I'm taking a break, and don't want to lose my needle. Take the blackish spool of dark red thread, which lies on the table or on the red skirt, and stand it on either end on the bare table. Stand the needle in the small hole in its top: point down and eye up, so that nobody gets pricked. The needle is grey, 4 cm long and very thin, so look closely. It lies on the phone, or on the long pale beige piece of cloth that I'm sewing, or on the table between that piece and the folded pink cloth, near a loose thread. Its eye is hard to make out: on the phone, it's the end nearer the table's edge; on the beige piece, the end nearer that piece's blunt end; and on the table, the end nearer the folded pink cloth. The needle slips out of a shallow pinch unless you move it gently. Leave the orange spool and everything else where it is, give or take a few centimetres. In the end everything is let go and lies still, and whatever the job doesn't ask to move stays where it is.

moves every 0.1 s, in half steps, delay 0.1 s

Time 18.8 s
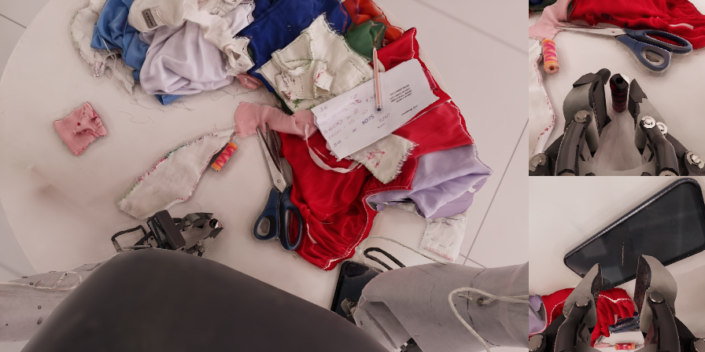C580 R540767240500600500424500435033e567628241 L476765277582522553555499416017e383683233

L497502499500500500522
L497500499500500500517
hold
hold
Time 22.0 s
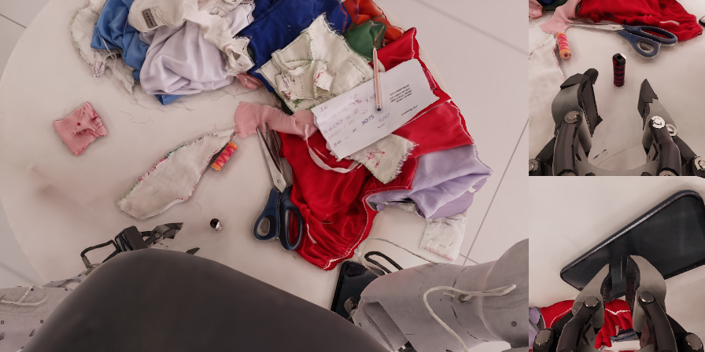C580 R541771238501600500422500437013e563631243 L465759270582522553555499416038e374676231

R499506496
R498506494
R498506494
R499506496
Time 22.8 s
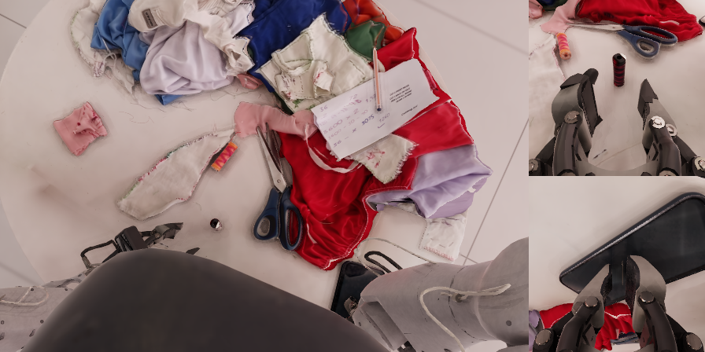C580 R541772238501600500422500437013e563632243 L465759270582522553555499416038e374676231

hold
R500496500
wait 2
R499502498
hold
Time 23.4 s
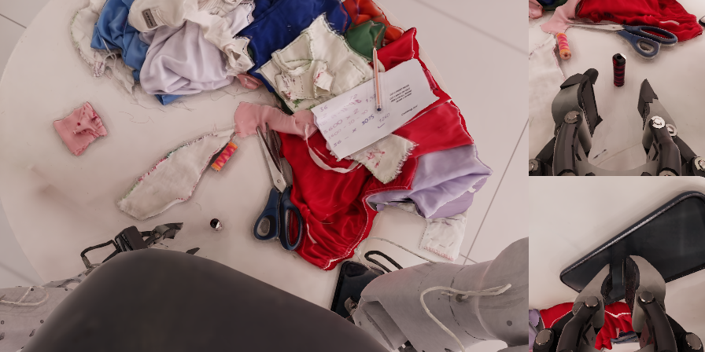C580 R541772239501600500422500437012e562632243 L465759270582522553555499416038e374676231

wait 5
R497500499
R497500497
R497500497
R497502497
hold
hold
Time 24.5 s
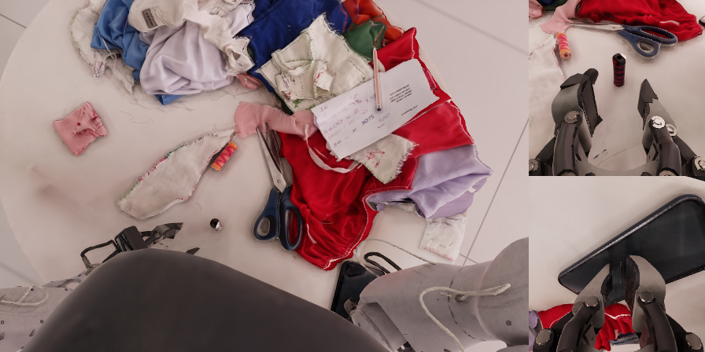C580 R541772238501600499422500437012e562632243 L465759270582522553555499416038e374676231

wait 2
R498502501500500500494
R498502501500500500494
hold
R503502503
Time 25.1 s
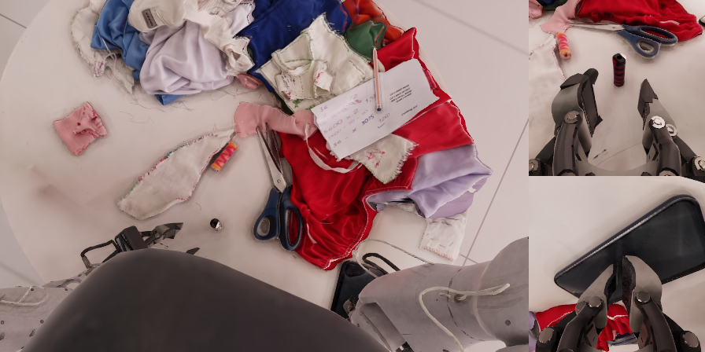C580 R540773237500600499422499437005e562633243 L465759270582522553555499416038e374676231

R503502503
R504500505
R504500505
R504502505
R504502505
R503500503
R503502503502500499496
R504502505
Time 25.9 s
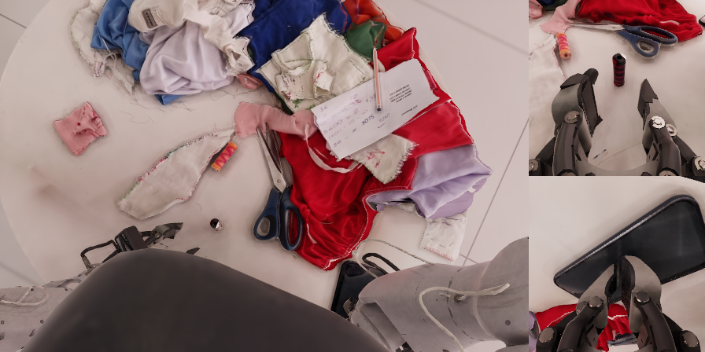C580 R540773237500600499422499437003e562633243 L465759270582522553555499416038e374676231

R503502503
R503502503
R503502503
R503502503
R503502503
R503502503
R503502503
R503502503
R503502503
R503502503
R503498503
R503496503
R503490503
R503484503
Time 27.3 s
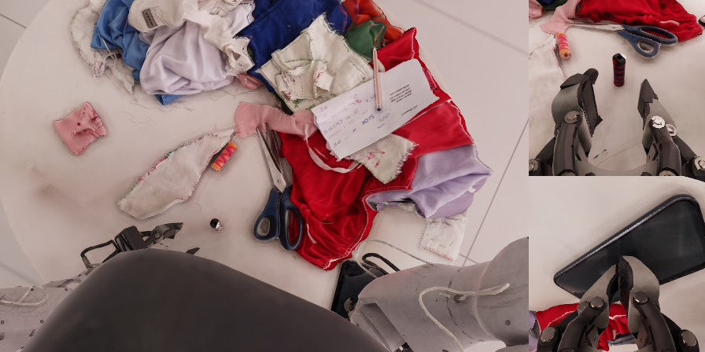C580 R540772237500600499422500437001e562632243 L465759270582522553555499416038e374676231

R503478503
R503476503
R503476503
R503476503
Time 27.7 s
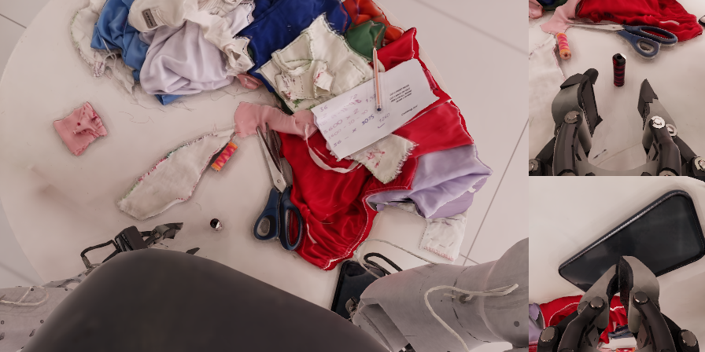C580 R540769238500600499422500437001e563629243 L465759270582522553555499416038e374676231

R503482501
R503488501
R503494501
R501496504
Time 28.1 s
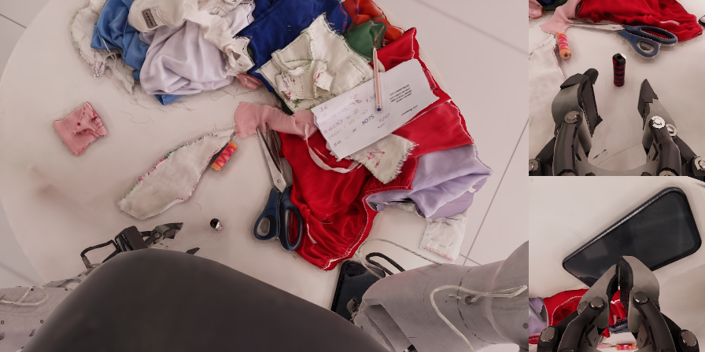C580 R541766238500600500422500437001e563626243 L465759270582522553555499416038e374676231

hold
hold
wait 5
R500498500500502500500
hold
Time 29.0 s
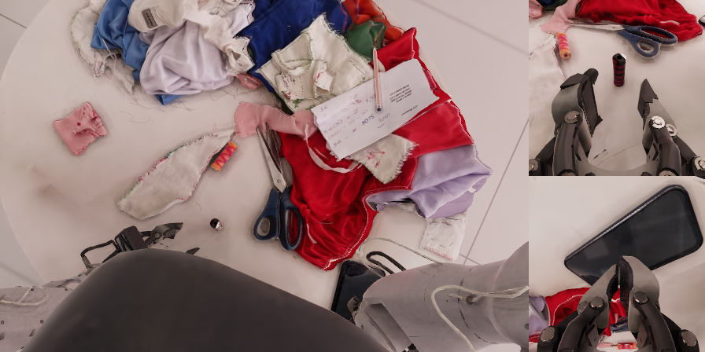C580 R541765238500600500422500437001e563626243 L465759270582522553555499416038e374676231

R500496500500506500500
R500494500502510499500
R498490501503514501500
R494488500503516503500
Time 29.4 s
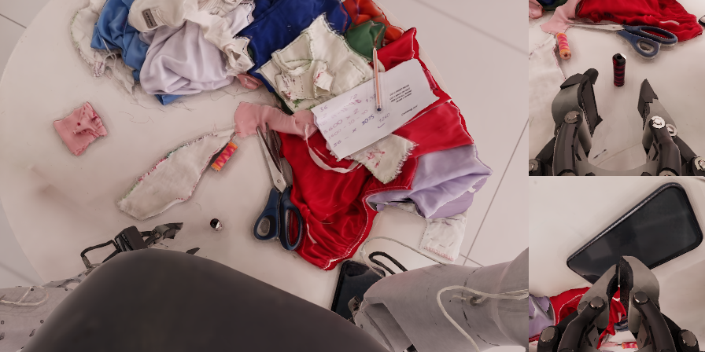C580 R541764238501600500419501441001e565625242 L465759270582522553555499416038e374676231

R494486502506518505500
R492486502506520506500
R492488502506520506500
R490490503506520506500
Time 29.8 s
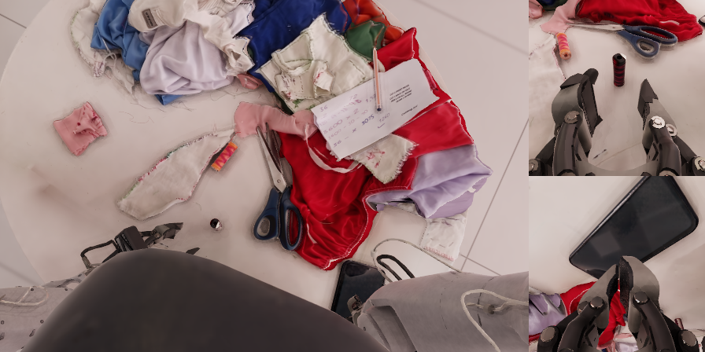C580 R540762238498600504412500452001e569624240 L465759270582522553555499416038e374676231

R487490500504522507500
R485492500504522507500
R485494500507520508500
R483496499507520508500
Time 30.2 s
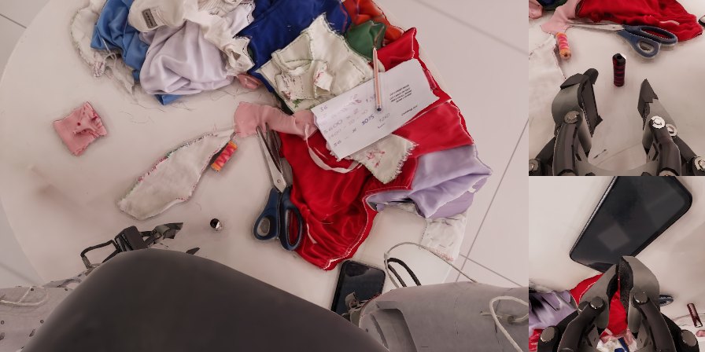C580 R537760239494599509406497466001e575625236 L465759270582522553555499416038e374676231

R484496497504520507500
R482496497503520510500
R482496497503520510500
R485496498503520510500
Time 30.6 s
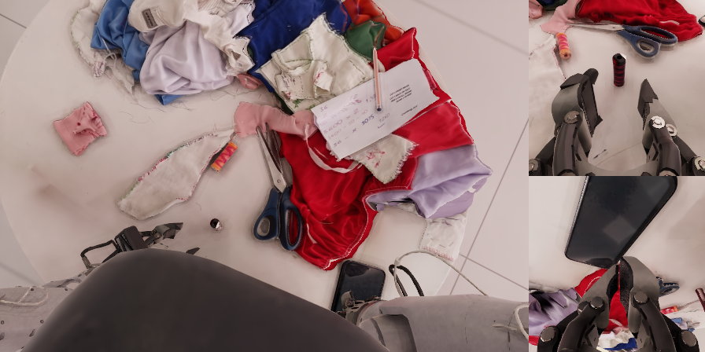C580 R534759239490599513403493479001e579627232 L465759270582522553555499416038e374676231

R483496499503520510500
R483496499505520509500
R483496499503520510500
R485496498503520510500
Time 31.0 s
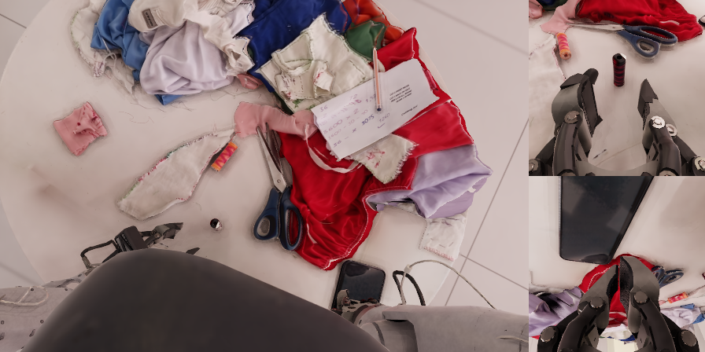C580 R531758240486597518401487492001e583629228 L465759270582522553555499416038e374676231

R484496501503520510500
R485498498501520510500
R485498500503520510500
R484496503503520510500
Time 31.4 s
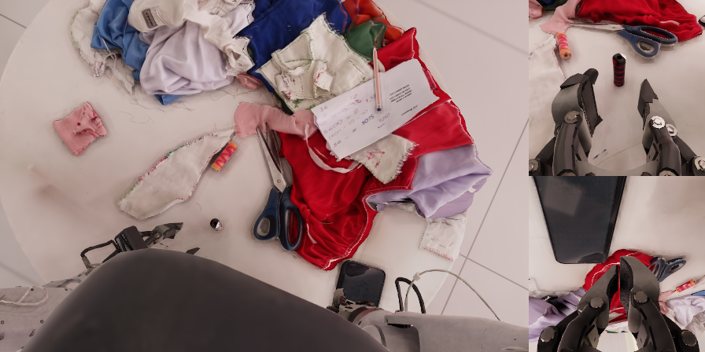C580 R528757241483596523402481506001e587632223 L465759270582522553555499416038e374676231

R484498501502520512500
R484498503502520512500
R486498502501520510500
R484498503502518512500
